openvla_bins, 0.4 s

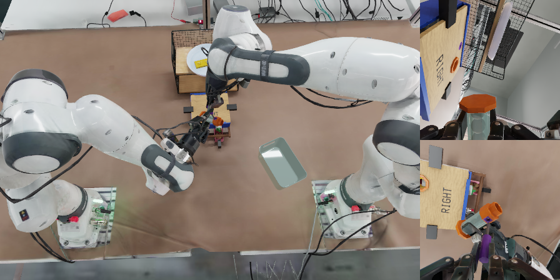R -1 -117 903, -18 66 73, 28 74 -61, 14. L -6 -90 994, 54 -77 34, -30 -55 -78, 27. Camera 1055, -1 -40 -91

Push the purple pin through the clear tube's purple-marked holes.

132 135 138 128 128 128 0 128 128 128 128 128 128 0
